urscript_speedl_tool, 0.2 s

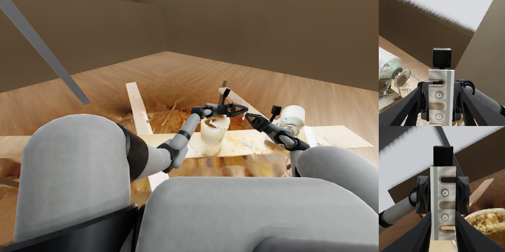R 301 359 423, -84 -29 46, 32 44 84, 27. L 287 331 443, 95 -23 -22, -30 -45 -84, 46. Base. Camera 679, 0 72 69, 100 0 0

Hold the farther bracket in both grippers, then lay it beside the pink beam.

speedl(in_tool([0.000, 0.000, 0.000, 0.00, 0.00, 0.00]), a=5) # right
rq_move(255) # right
speedl(in_tool([0.002, 0.001, 0.011, -0.01, 0.00, 0.02]), a=5) # left
rq_move(249) # left
set_base([0.000, 0.000, 0.00])
